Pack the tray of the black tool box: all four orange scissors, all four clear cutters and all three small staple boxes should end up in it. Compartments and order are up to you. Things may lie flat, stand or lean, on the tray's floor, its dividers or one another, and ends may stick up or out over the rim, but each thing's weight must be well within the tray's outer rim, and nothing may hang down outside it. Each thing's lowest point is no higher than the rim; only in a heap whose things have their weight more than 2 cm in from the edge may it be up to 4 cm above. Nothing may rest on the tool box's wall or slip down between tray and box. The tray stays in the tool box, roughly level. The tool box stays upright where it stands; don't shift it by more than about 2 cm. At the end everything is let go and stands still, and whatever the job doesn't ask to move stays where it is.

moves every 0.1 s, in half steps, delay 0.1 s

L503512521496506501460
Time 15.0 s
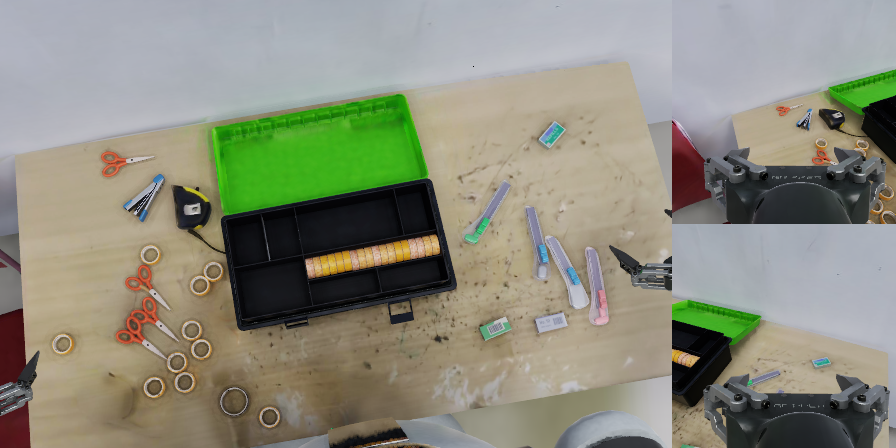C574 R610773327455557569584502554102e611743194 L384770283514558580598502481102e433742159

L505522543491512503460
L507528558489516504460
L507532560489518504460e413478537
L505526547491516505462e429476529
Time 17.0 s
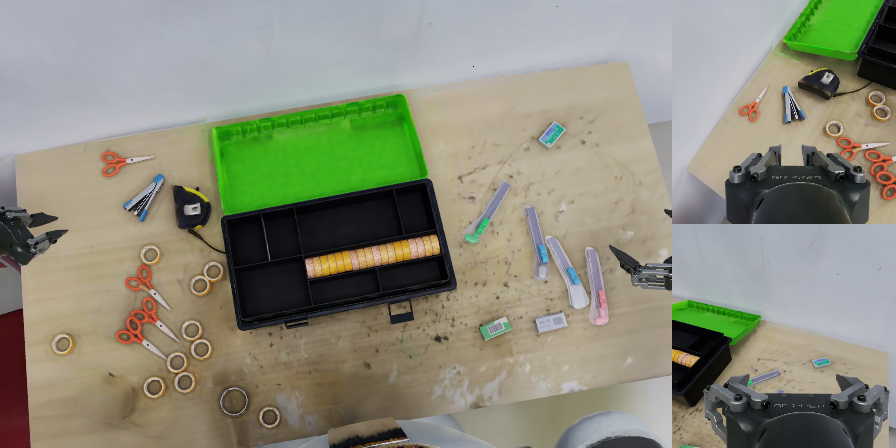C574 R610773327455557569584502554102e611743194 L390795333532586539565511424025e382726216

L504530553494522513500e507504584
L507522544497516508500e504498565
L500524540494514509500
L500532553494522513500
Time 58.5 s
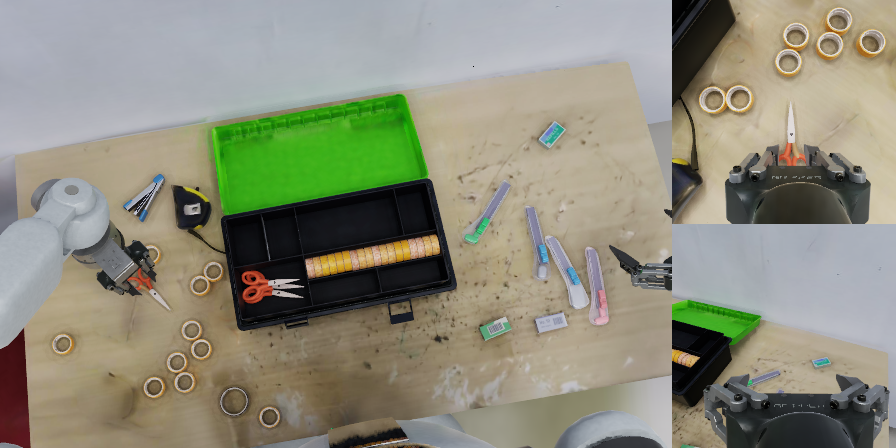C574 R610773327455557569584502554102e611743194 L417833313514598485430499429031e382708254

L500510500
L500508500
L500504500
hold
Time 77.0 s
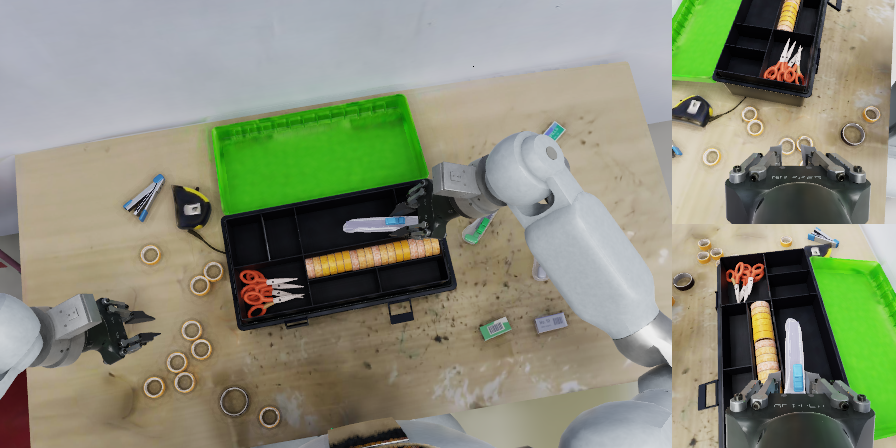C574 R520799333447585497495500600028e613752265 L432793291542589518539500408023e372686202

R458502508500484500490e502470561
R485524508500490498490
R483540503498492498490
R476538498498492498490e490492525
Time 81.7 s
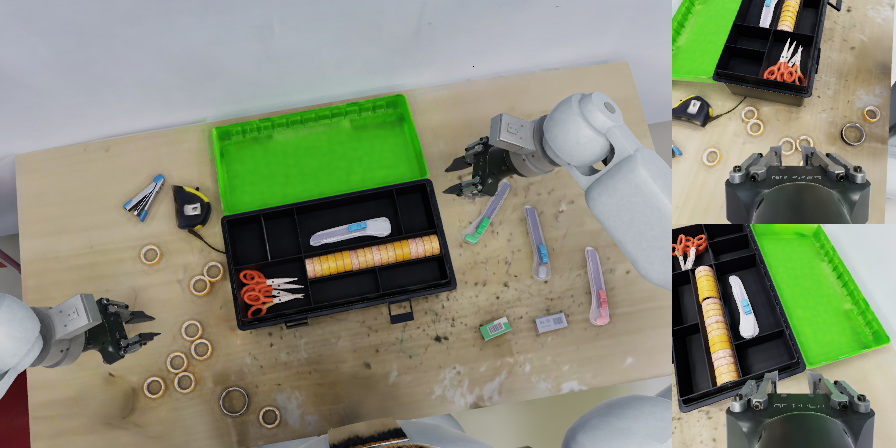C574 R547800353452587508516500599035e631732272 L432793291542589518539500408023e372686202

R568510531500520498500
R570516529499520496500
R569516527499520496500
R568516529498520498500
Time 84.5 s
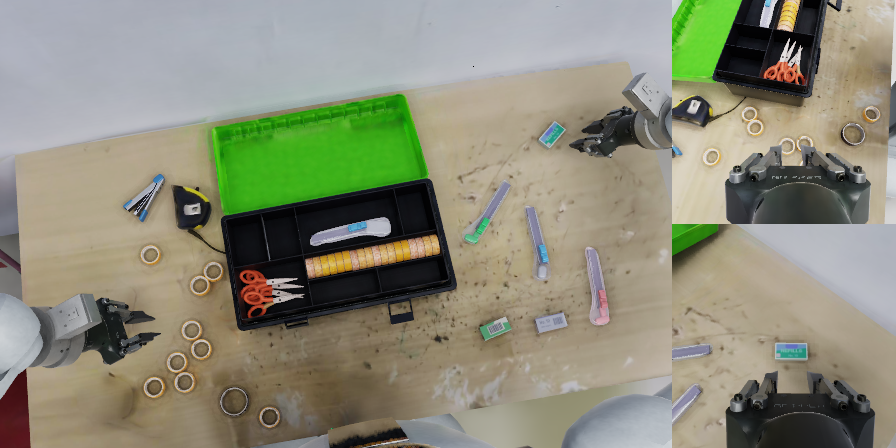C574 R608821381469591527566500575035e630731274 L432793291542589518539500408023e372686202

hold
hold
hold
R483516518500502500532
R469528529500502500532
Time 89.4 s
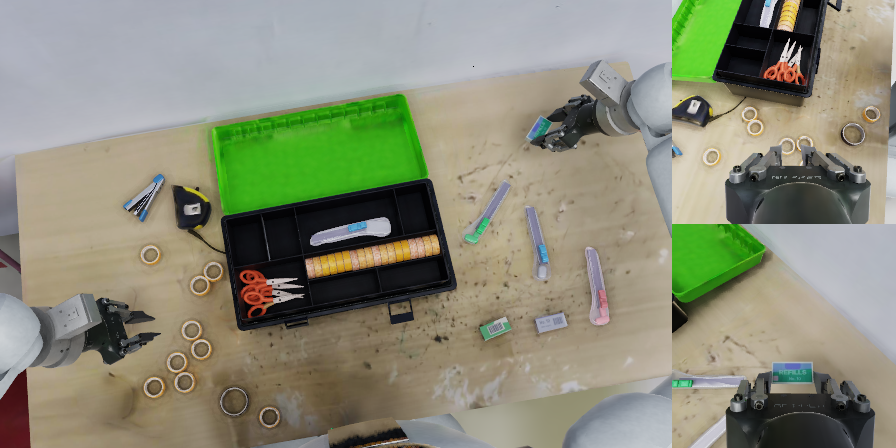C574 R589812381466591523555500583050e629731276 L432793291542589518539500408023e372686202

R443478463500476500490
R445480463500476500490
R445478465502474498490
R445476465502474498490
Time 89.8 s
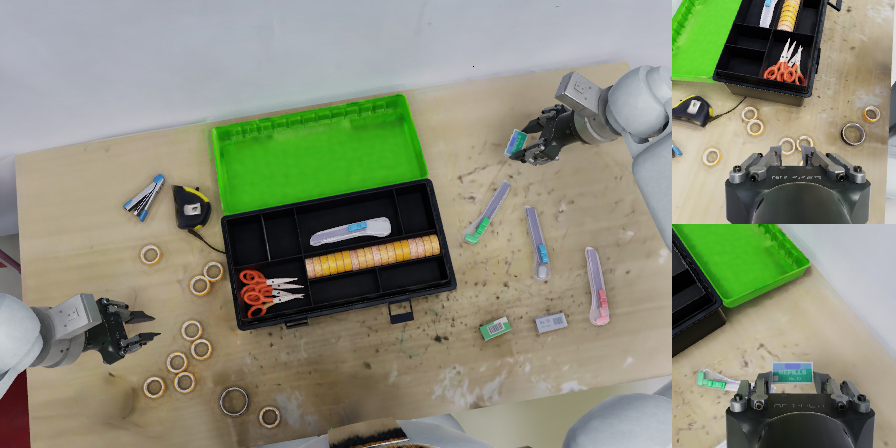C574 R576808372462591515539501592050e631730275 L432793291542589518539500408023e372686202

R445476465500476500490
R443476465500474500490
R445478467502474500490
R443480467502476500490
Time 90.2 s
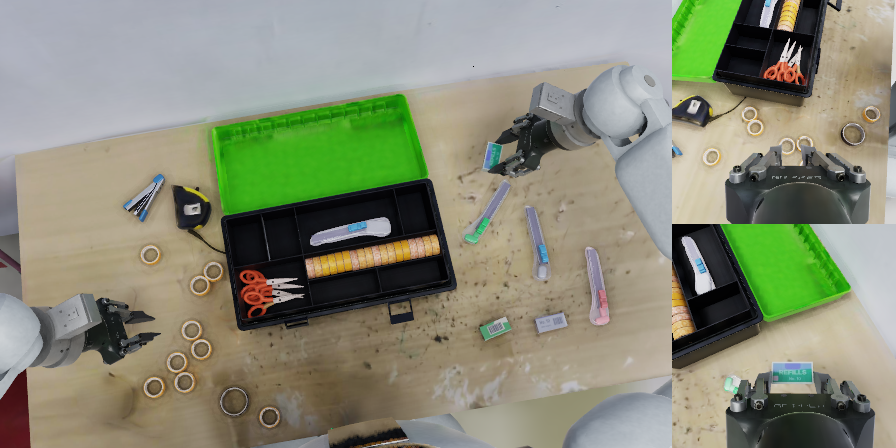C574 R565804364460591508522501597050e631729277 L432793291542589518539500408023e372686202

R439482462502476500490
R437480464502474500490
R437486462500476500490e495490521
R437492464500476500490e492490523
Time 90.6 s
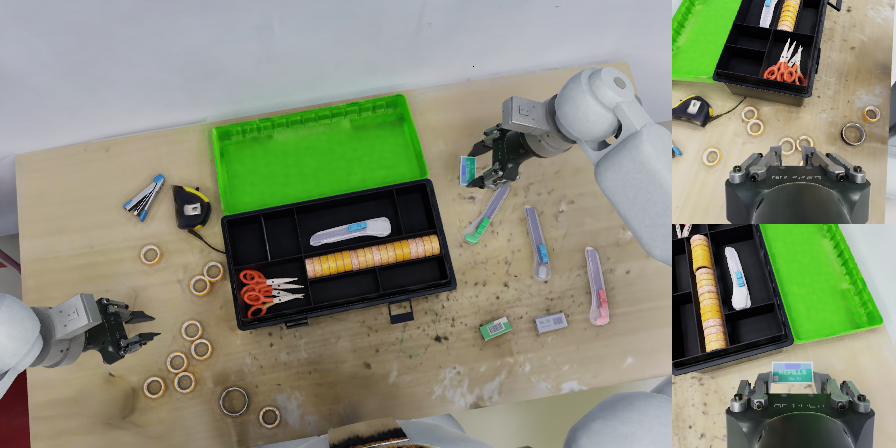C574 R555801357459591502507501600050e630729278 L432793291542589518539500408023e372686202

R441496462502476498490
R439504462502478500490
R436510459500478500490
R441512462500480500490e484500524
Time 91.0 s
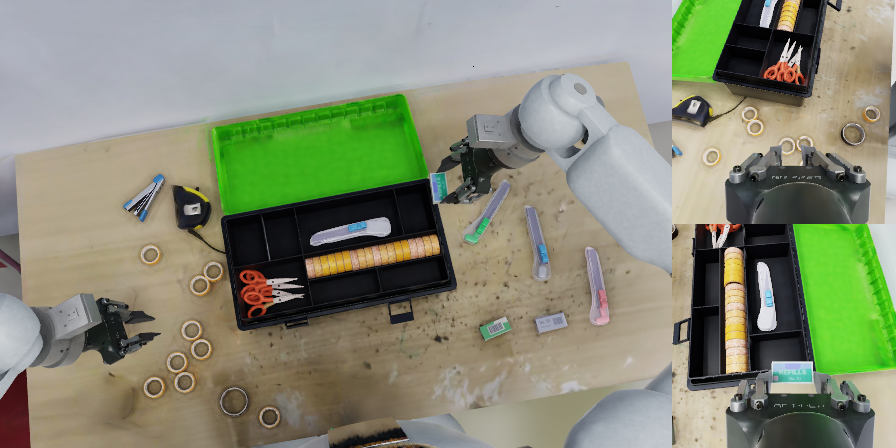C574 R541801349460591496490500599050e627728282 L432793291542589518539500408023e372686202

R461526478502488502490e490498515
R485540492
R493542491498498500490
R495536493
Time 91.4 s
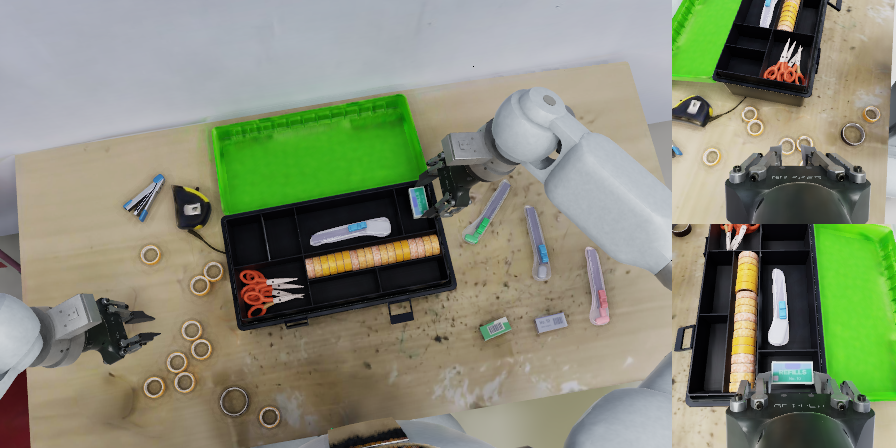C574 R534806345459591493482500598050e625729284 L432793291542589518539500408023e372686202

R496526497
R498522498
R498518498e499494506
R500518498e501492508
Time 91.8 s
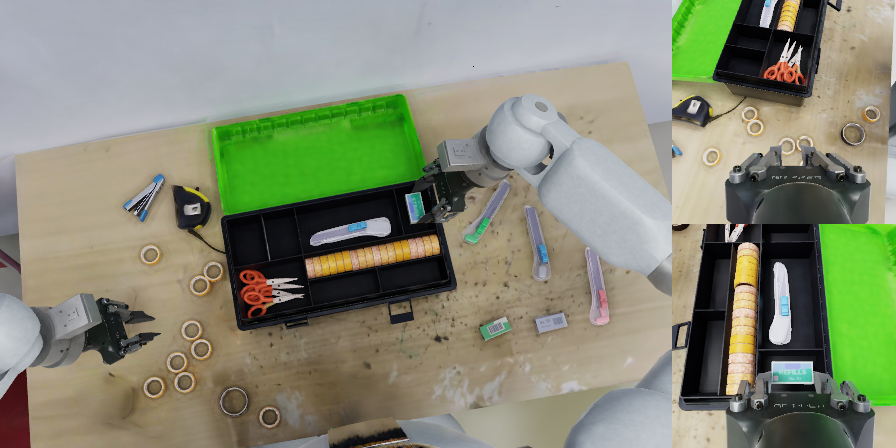C574 R534811344459591493482500598050e623731284 L432793291542589518539500408023e372686202

R504512501
R506510503
R502512502
R502512500
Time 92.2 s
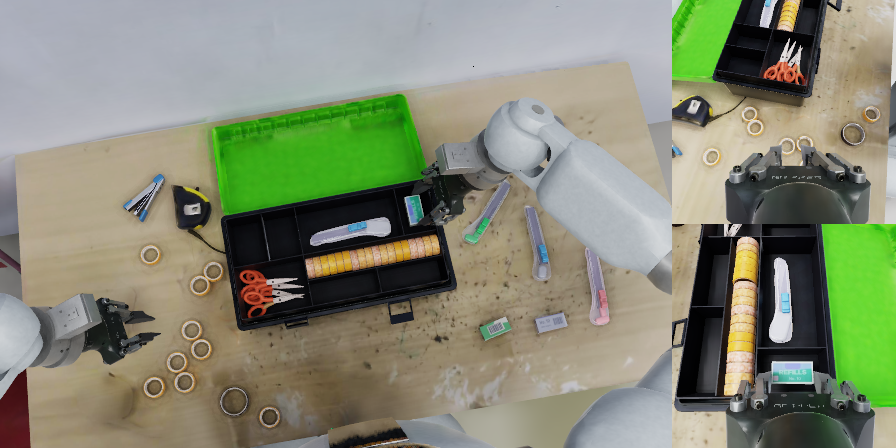C574 R534814344459591492482500598050e624731285 L432793291542589518539500408023e372686202

R498510498
R500506500
hold
hold
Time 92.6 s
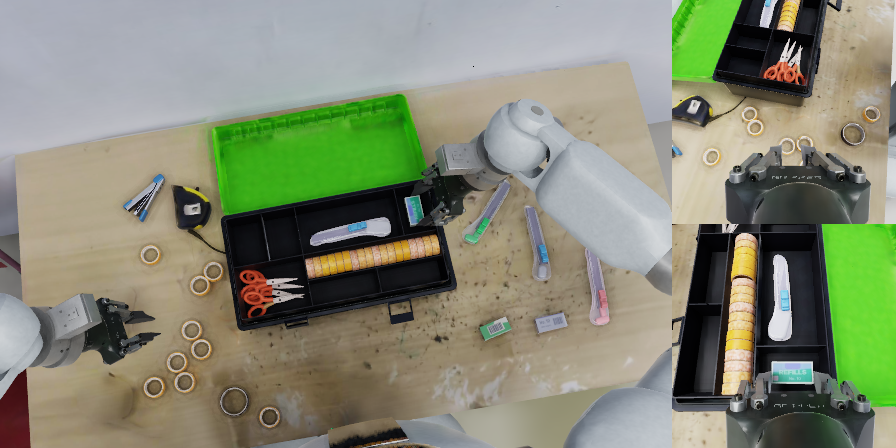C574 R534815344459591492482500598050e623731285 L432793291542589518539500408023e372686202

hold
hold
R498502498500498498514
R498502498500498498507
hold
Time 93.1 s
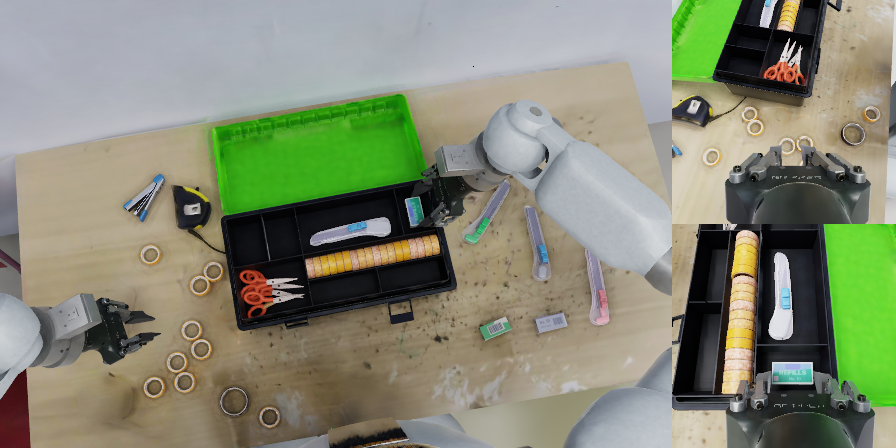C574 R534816344460591492481500598054e623731285 L432793291542589518539500408023e372686202

hold
hold
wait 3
R500474500
R500450500
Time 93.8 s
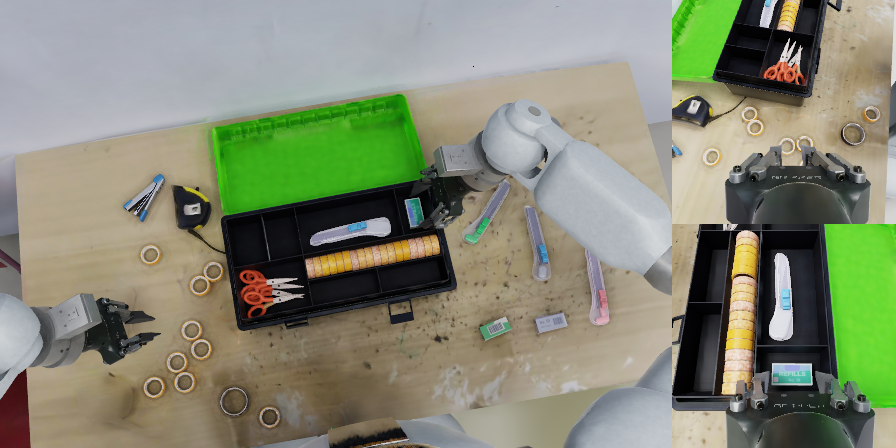C574 R533815344460591492481501598057e623730286 L432793291542589518539500408023e372686202

R511426508502492502500
R522418512502484500500
R547444524502476498500
R562472528502468500500
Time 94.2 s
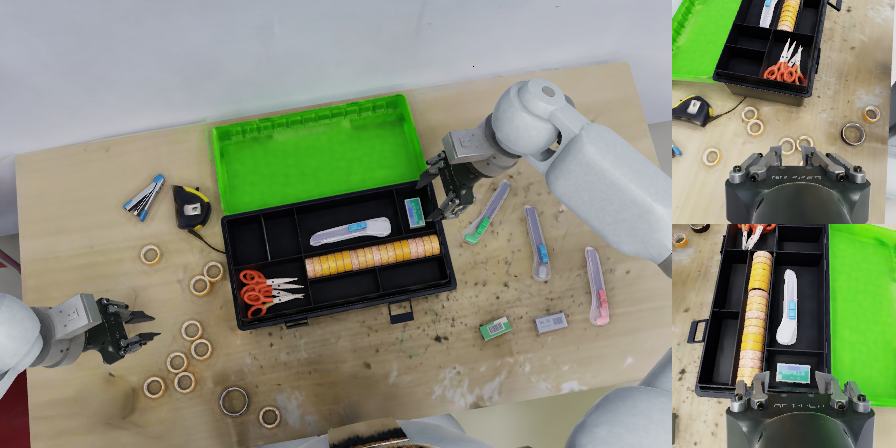C574 R535803343461591489475501597057e625726287 L432793291542589518539500408023e372686202

R551496520500482498500e512464516
R551502520500482498500e509462518
R564504520500468498500
R575516528503468496500
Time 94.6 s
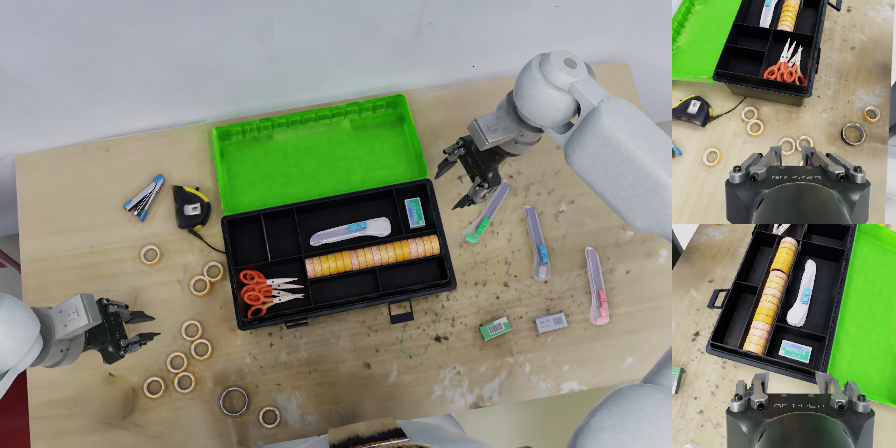C574 R547800347464591481452500588057e626719292 L432793291542589518539500408023e372686202

R567524527503468496500
R558536519500466498500e483480528
R555542521500466500500e481478531
R558546519500468498500
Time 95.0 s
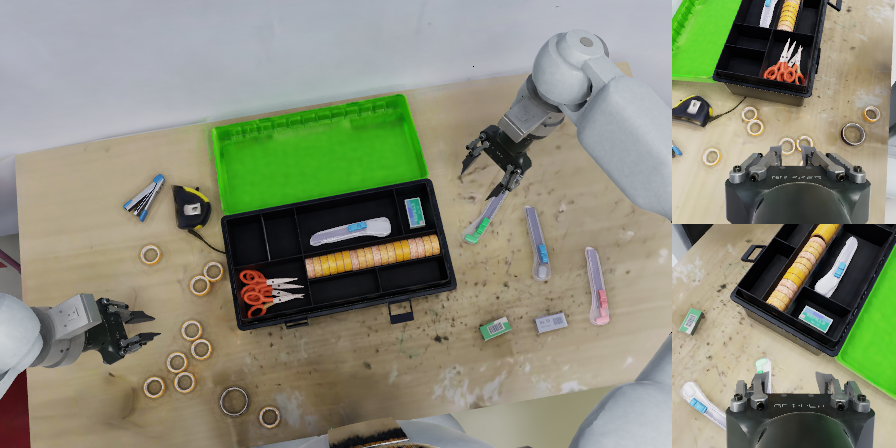C574 R559805352472592474431499572057e624716296 L432793291542589518539500408023e372686202

R550544516500474498500
R539534512500480498500
R527530508498490498500e487484520
R517528507500494500500e489478520
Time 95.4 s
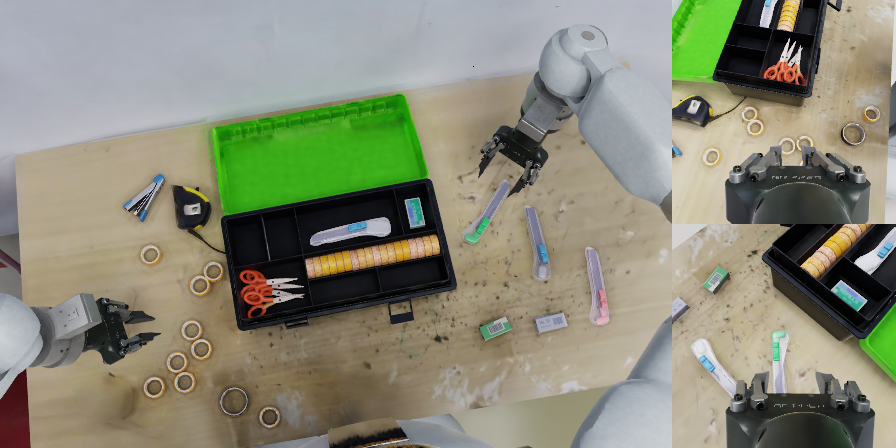C574 R568813355478592469419500558057e620716300 L432793291542589518539500408023e372686202

R521524505
R517520505500498498500
R510516504
R506514501498498500500e492486513
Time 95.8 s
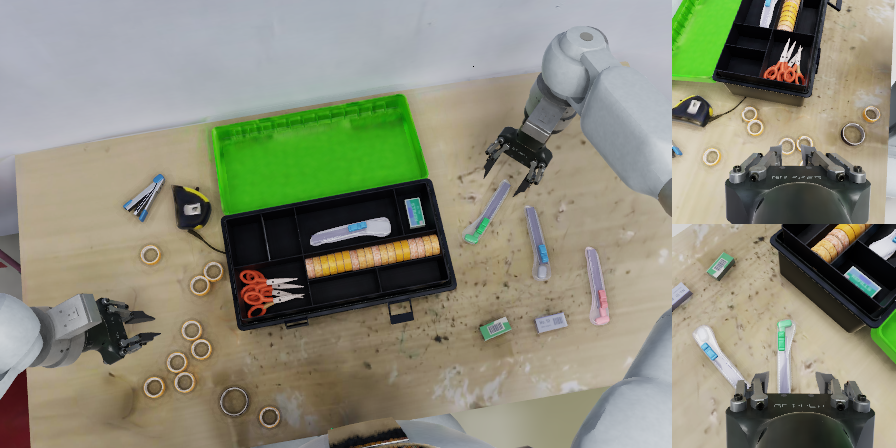C574 R571818356479593469417500556057e618714302 L432793291542589518539500408023e372686202

R508514499498496500500e492480515
R510510504
R506508503
R506510503
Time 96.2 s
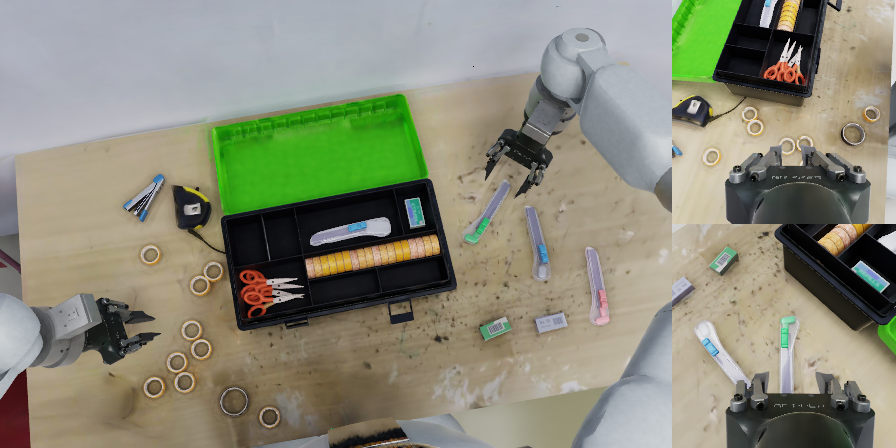C574 R573820356480593468416501554057e616712305 L432793291542589518539500408023e372686202

R506508501500498502500
R504506499e499488506
Re499486506
hold
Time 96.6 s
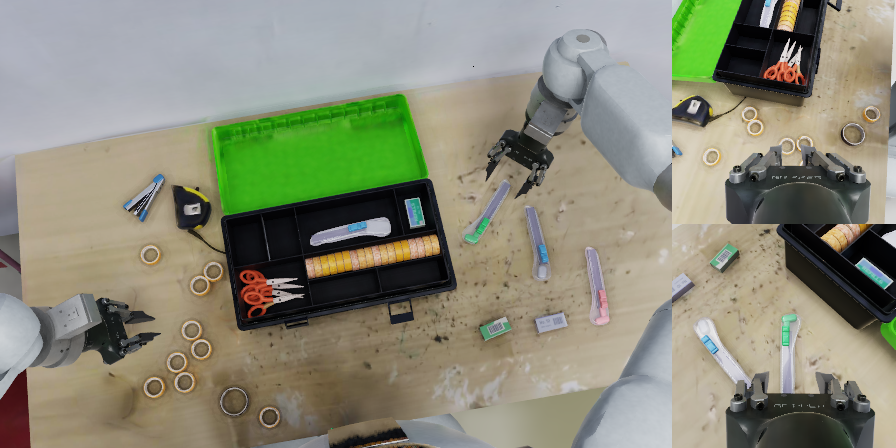C574 R573822356480592468416500554057e616712305 L432793291542589518539500408023e372686202

hold
hold
hold
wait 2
R487516480500500500487
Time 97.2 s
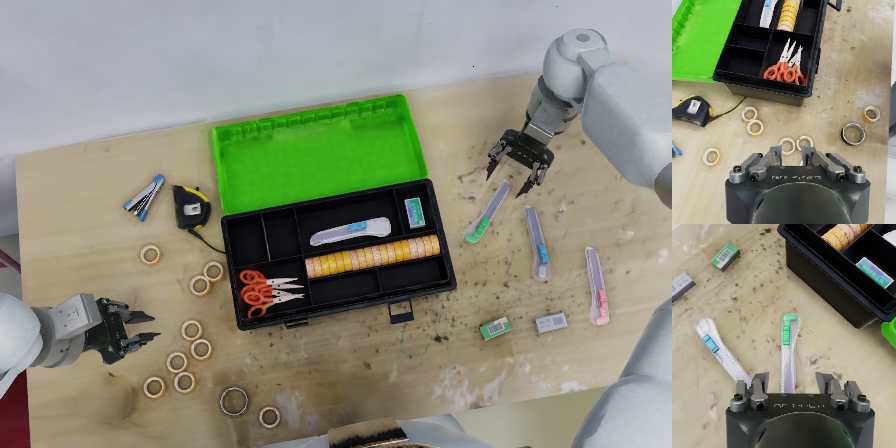C574 R573821356480593468416500554057e616711306 L432793291542589518539500408023e372686202

R479528466500502500487
R486526463500500500491
R496526477
R497526483
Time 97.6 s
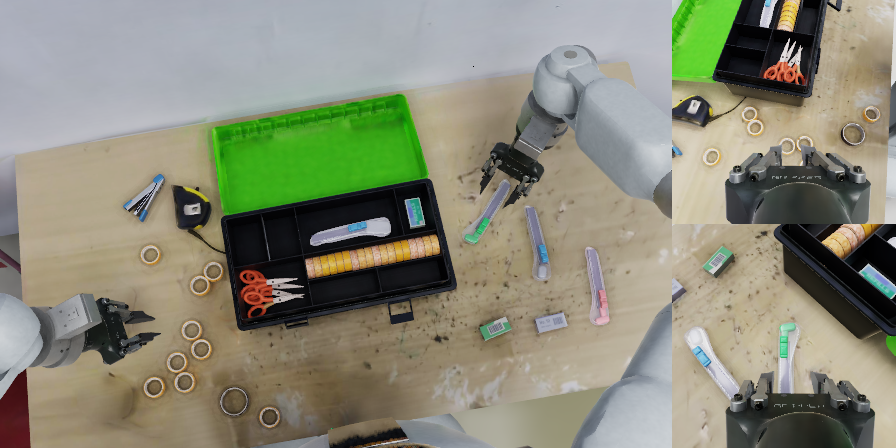C574 R570825352479593469416499554044e617712304 L432793291542589518539500408023e372686202

R497528483
R494524487
R498518489
R501514494
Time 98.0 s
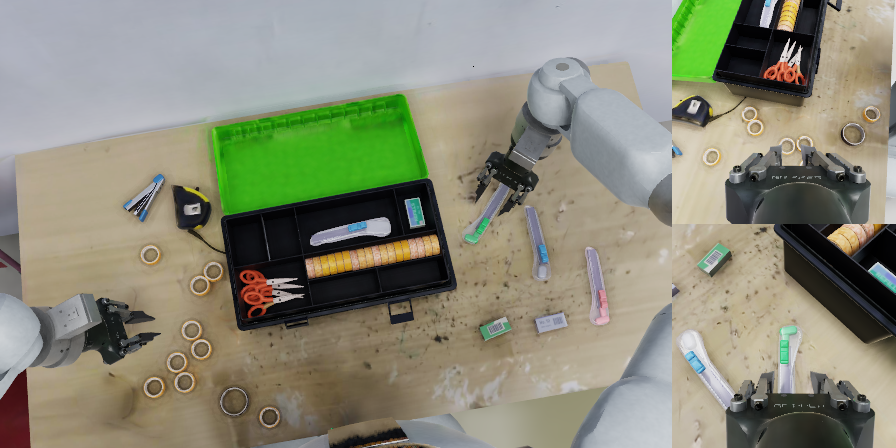C574 R568830349479593469416499554044e617714303 L432793291541589518539500408023e372686202

R503514496
R501514496
R503514496
R503514496
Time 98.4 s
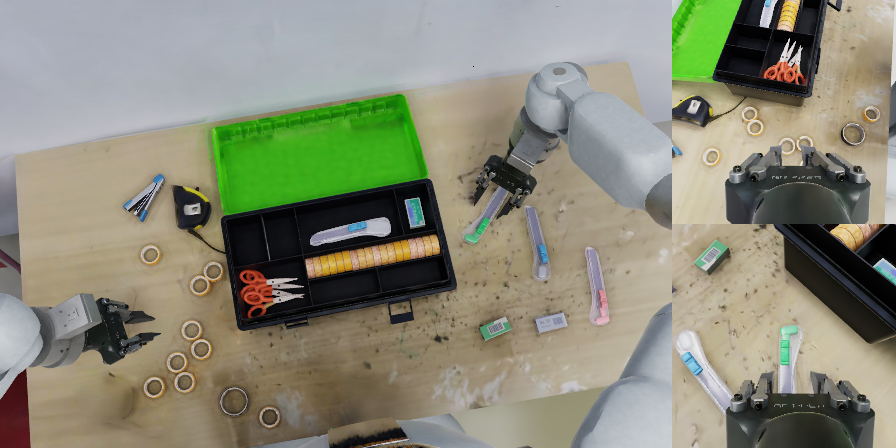C574 R568832349479593469416499554044e616715303 L432793291541589518539500408023e372686202

R503514496
R503508496
R503504496
hold
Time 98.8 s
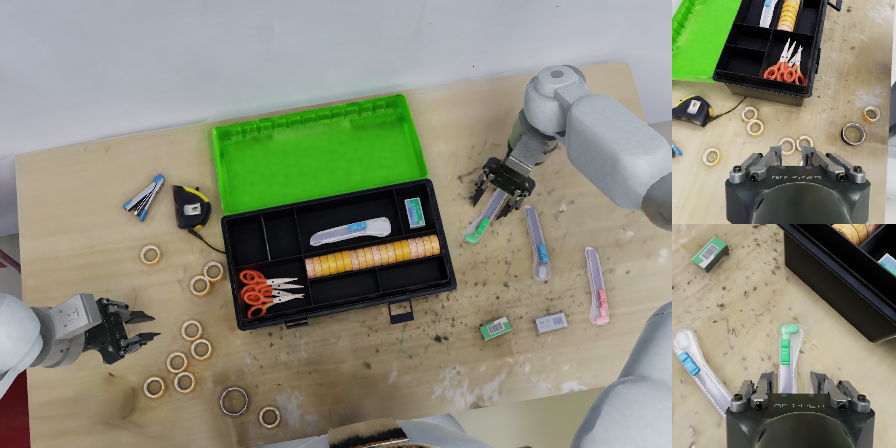C574 R568834349479593469416499554044e615716304 L432793291541589518539500408023e372686202

hold
R502502498
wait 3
R502502498498500498468
R500502498498500498467
R498500500500502500478
R498500500500502500484
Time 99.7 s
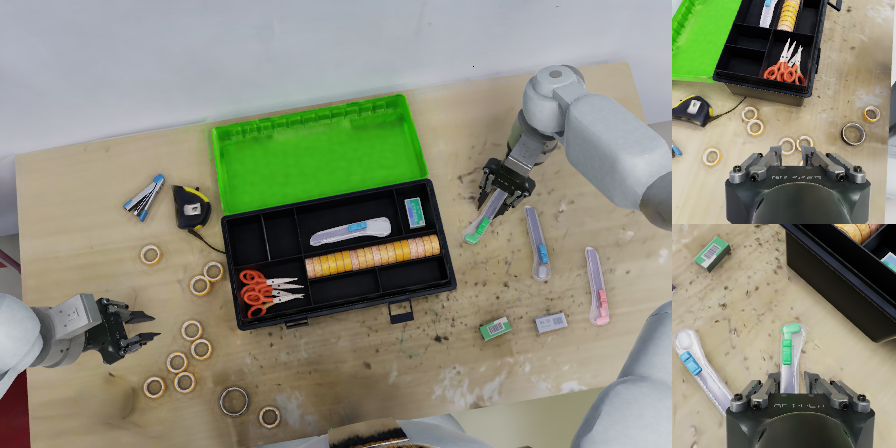C574 R569834348480593468416501554028e615716304 L432793291541589518539500408023e372686202

R500500500500500500484
R500500500500500500484
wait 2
R500488500
R500478500
R500454502
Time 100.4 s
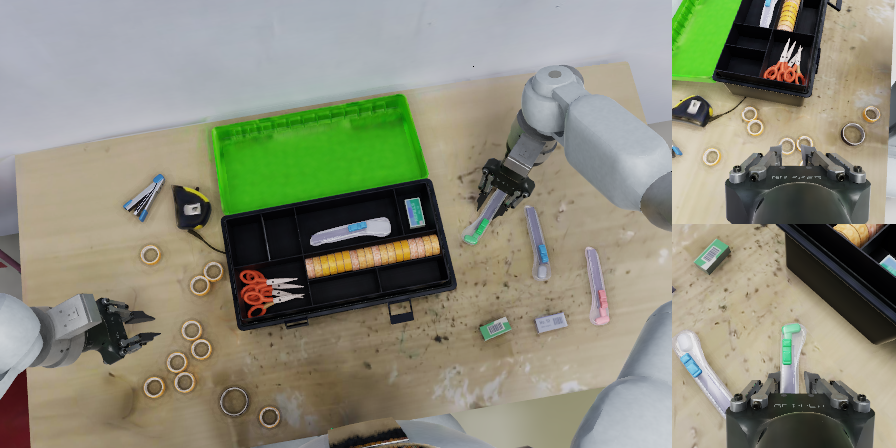C574 R568833348480593468416501554028e616715304 L432793291541589518539500408023e372686202

R501436504
R499424506
R497420506
R497450506
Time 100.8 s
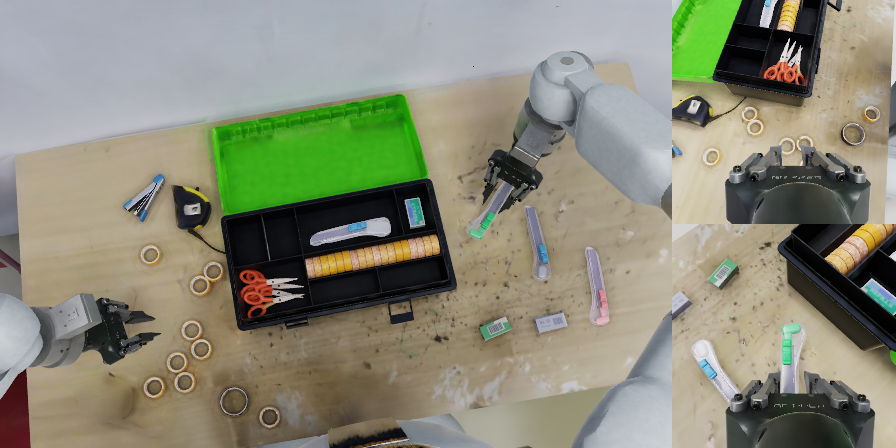C574 R569821348481593467416501554028e620710302 L432793291541589518539500408023e372686202

R497482506
hold
hold
hold
hold
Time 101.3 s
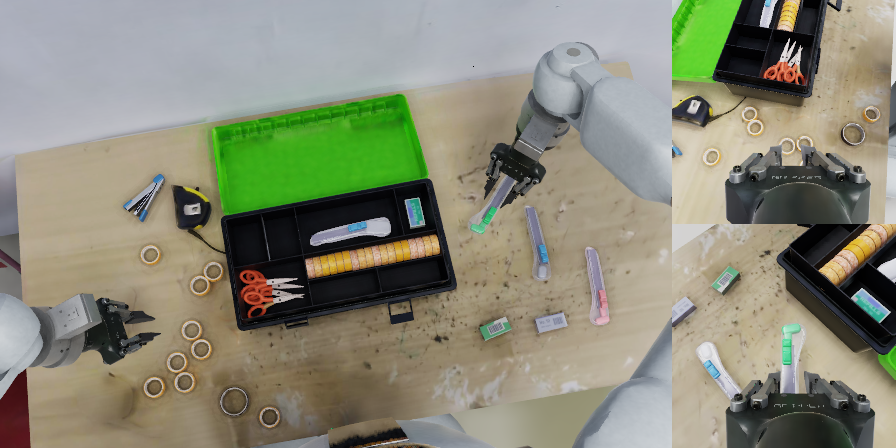C574 R568817348480593468416501554028e622708302 L432793291541589518539500408023e372686202

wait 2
R494474499502506502490
R490450500502512502490
R477424502504518503490
R464412500503524505490
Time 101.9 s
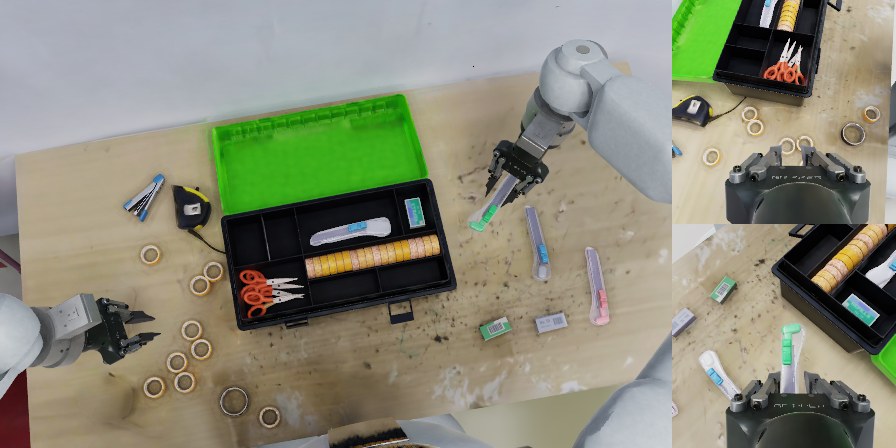C574 R568812348478593469419500558028e624706300 L432793291541589518539500408023e372686202

R446438497505522505490
R434472496506520503490
R425488490503518505490
R453492492501510504490
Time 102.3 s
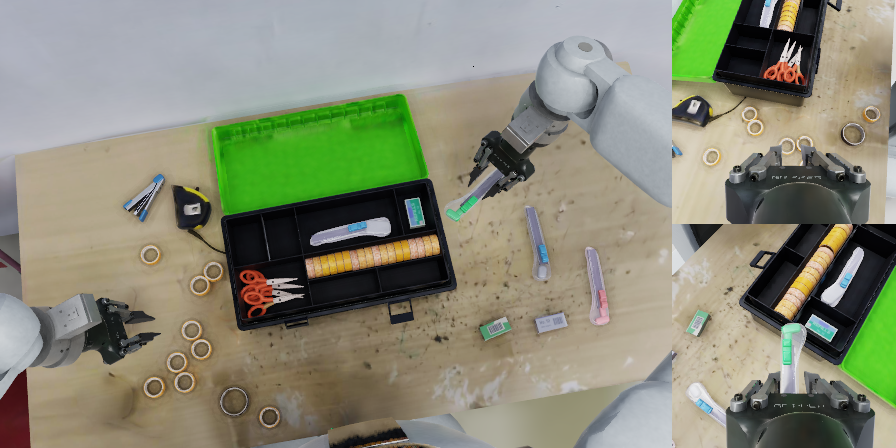C574 R556800348470593478432496574028e629702297 L432793291541589518539500408023e372686202

R453498492502510502490e495494507
R436500494502518502490e492498509
R425500488502518502490
R451500490502512502490
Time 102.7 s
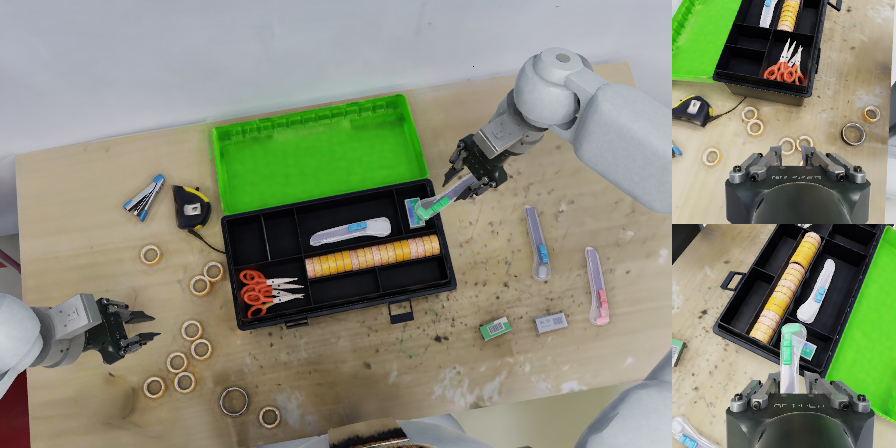C574 R545800347466593483442494581028e628702298 L432793291541589518539500408023e372686202

R449500490502512502490
R436500494504518503490
R421498487504518503490
R449498490502510502490
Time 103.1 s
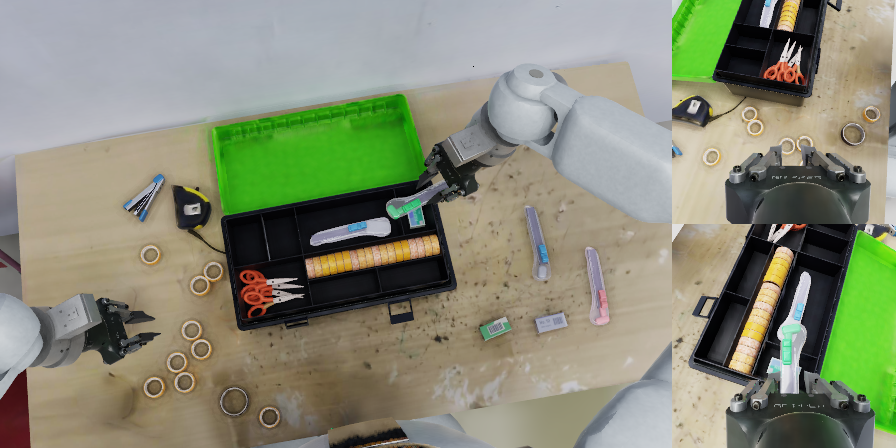C574 R534800346464593490454492588028e626704299 L432793291541589518539500408023e372686202

R447498490502510502490e487524504
R436500496504518503490e481532505
R417498487503518505490
R449498490502510502490
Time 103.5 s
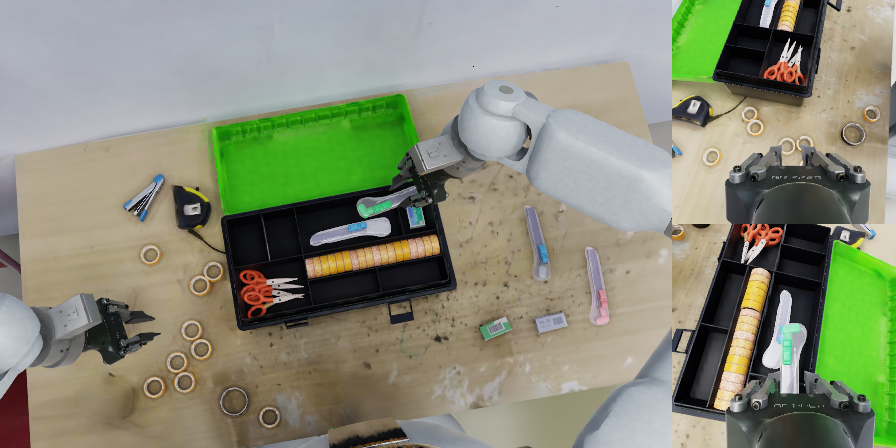C574 R522800345462592496465489593028e623708300 L432793291541589518539500408023e372686202

R449500490502508502490
R436504494504516501490
R420504483504516503490
R447502488502508502490
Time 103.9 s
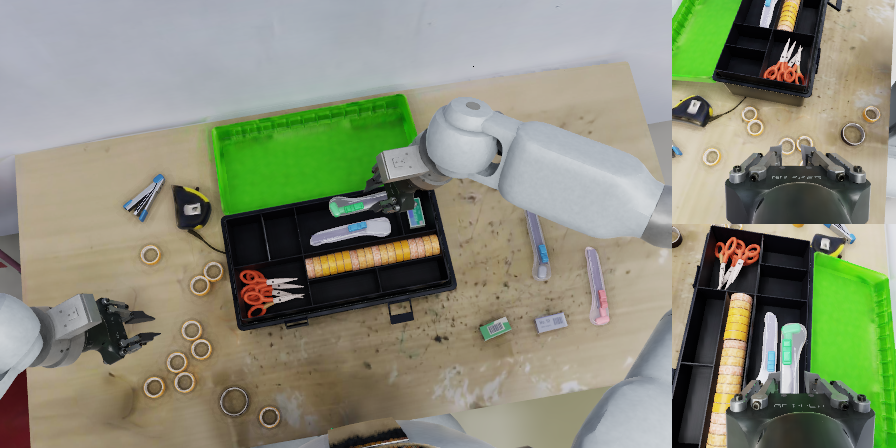C574 R511801344461592503476487596028e618713303 L432793291541589518539500408023e372686202

R473522492
R482538499500504500490
R482542497
R486536496500502500490
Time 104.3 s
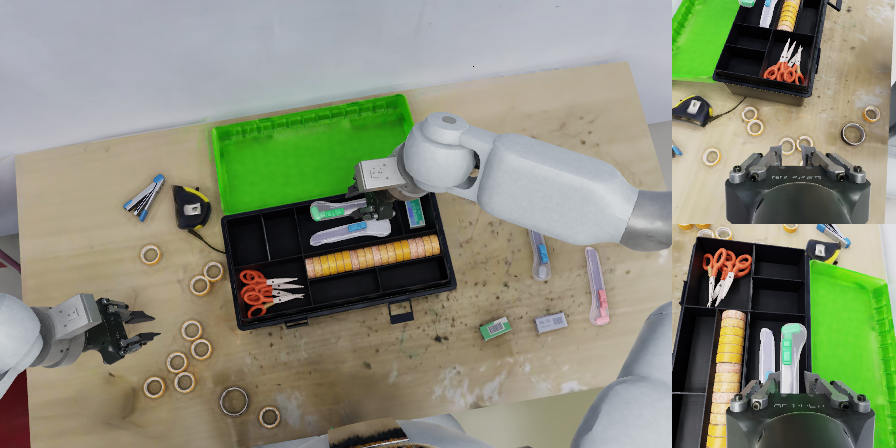C574 R504805343461592504479486597028e614717304 L432793291541589518539500408023e372686202

R492526501
R494522497
R496518499
R498518500
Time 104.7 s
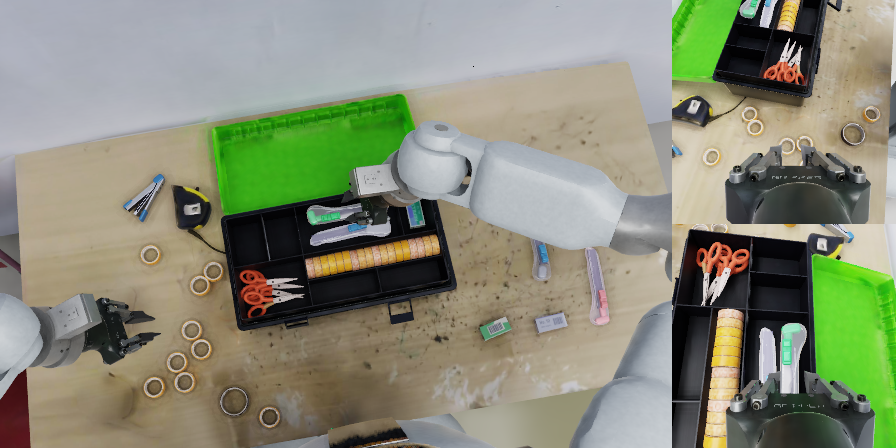C574 R503810342461592505480486597028e612720303 L432793291541589518539500408023e372686202

R498516500
R498514500e497492508
R496514499e497490508
R498510502
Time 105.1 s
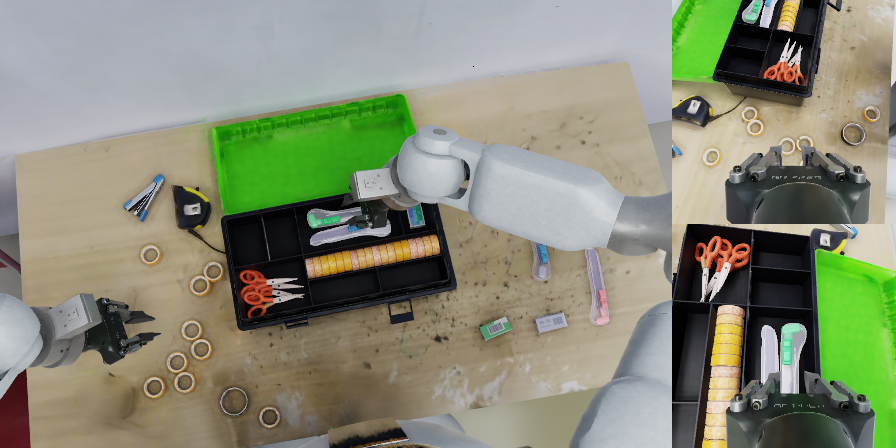C574 R503813342461592505480487597028e612720304 L432793291541589518539500408023e372686202

R496508501
R496506499
R496504497
R496502497
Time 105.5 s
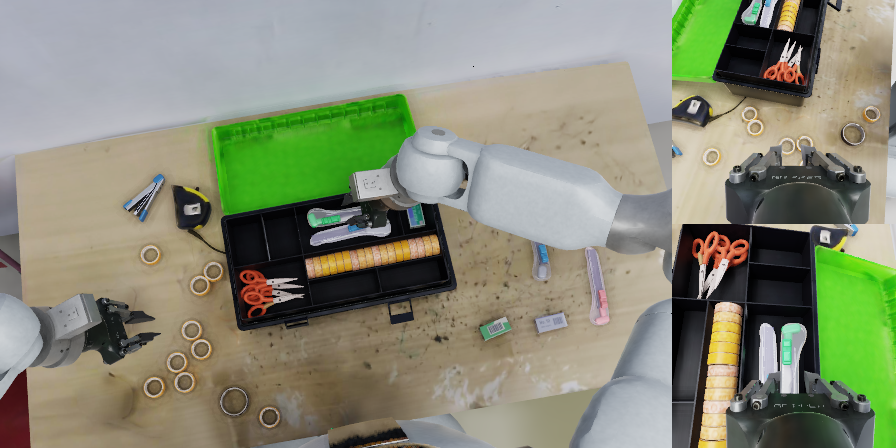C574 R503814343461592505480486597028e611720304 L432793291541589518539500408023e372686202

hold
hold
hold
hold
hold
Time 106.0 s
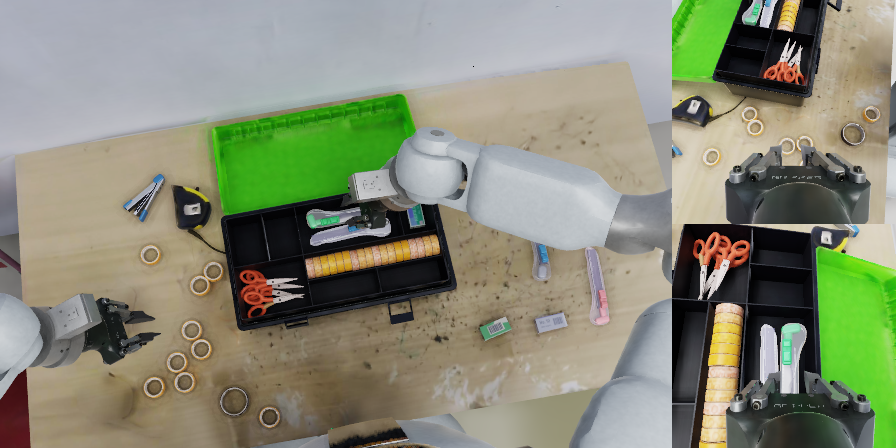C574 R503814342461592505480486597028e611720304 L432793291541589518539500408023e372686202

hold
R500500500500500500514
R500500500500500500507
hold
hold
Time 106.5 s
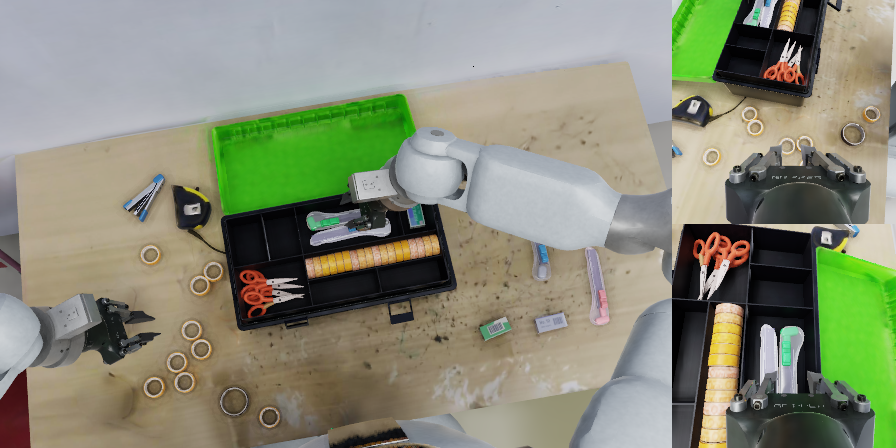C574 R503814342461592505480486597036e611720304 L432793291541589518539500408023e372686202

hold
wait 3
R500476500
R500450500
R515426496500510500500
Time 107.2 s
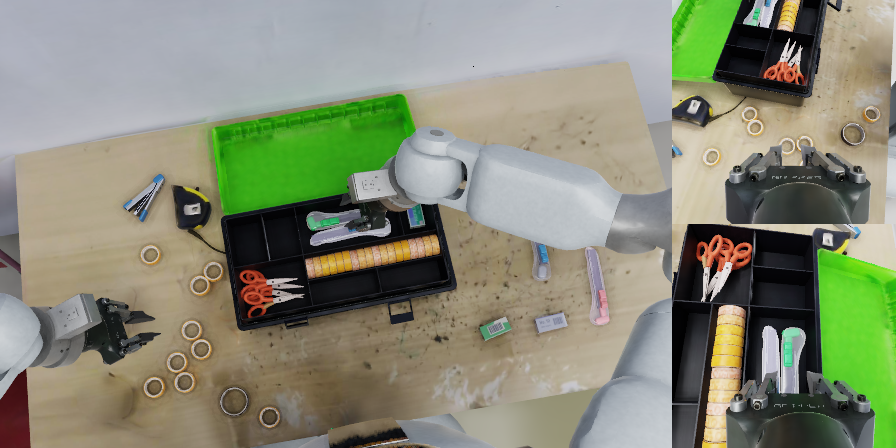C574 R503812341461592504480487597035e612717305 L432793291541589518539500408023e372686202

R532418491500520498500
R554450478501522496500
R577480476503522492500e532376505
R570498469499520494500
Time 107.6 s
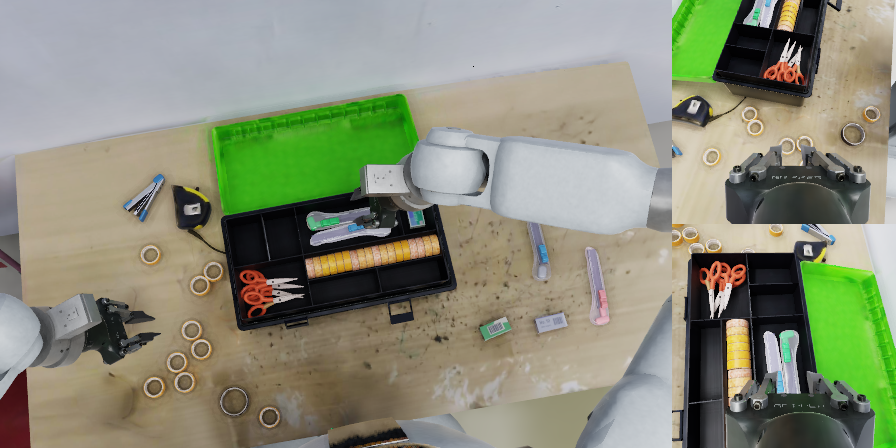C574 R509800339462592510494487599035e617698308 L432793291541589518539500408023e372686202

R560496467499520496500
R564498466497526495500e530448478
R554500468497520495500e523458483
R551498472498520498500
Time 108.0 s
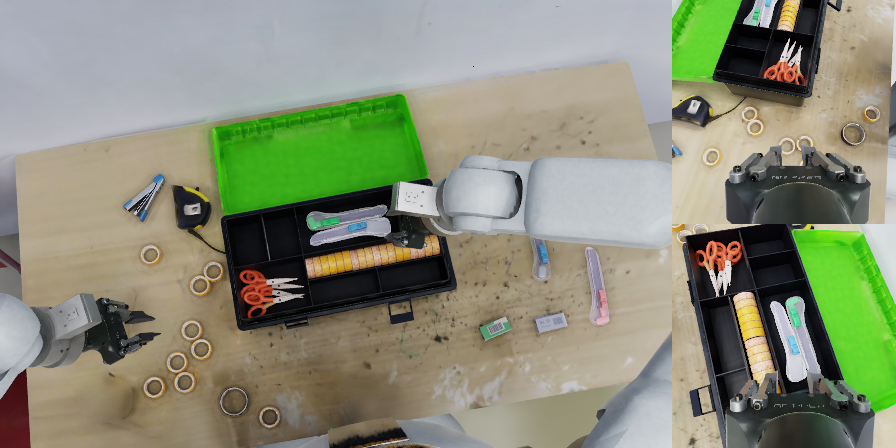C574 R520800333466593514510489599035e623687305 L432793291541589518539500408023e372686202

R560498467496528497500
R549500469496520497500e522474477
R545498471498520498500
R558496469496528497500
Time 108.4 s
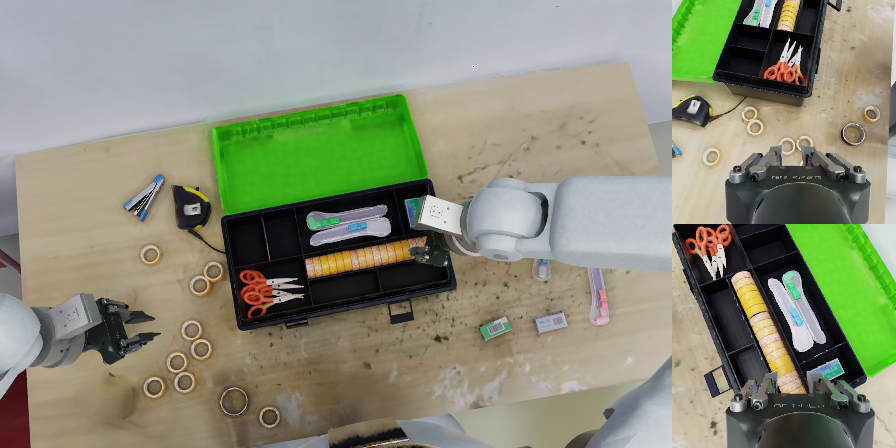C574 R532800327471594518527490596035e629682299 L432793291541589518539500408023e372686202

R544500468494520497500
R543500470496520499500e523486471
R556498468496528499500e533486457
R543500474496520497500
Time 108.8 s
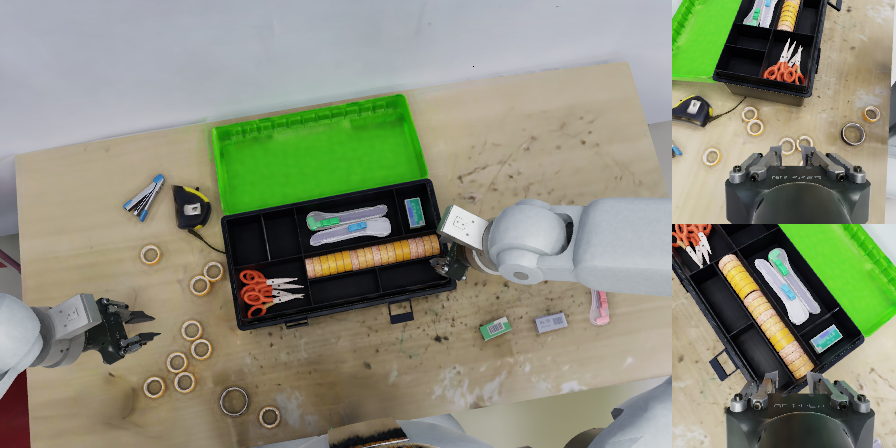C574 R542800322476595521544492590035e635681292 L432793291541589518539500408023e372686202

R539498474498520500500
R554496468496530499500
R541500470494522499500e520486465
R539502472496520501500e518484466
